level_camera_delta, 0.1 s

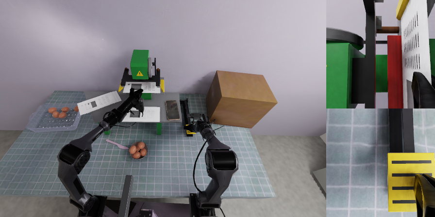R 223 808 485, -1 88 47, 100 1 2, 0. L -117 589 610, 48 0 88, 0 100 0, 2. Camera 893, 2 78 63, 100 -3 0

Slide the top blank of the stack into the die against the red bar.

R500500500 L502501508500501500498
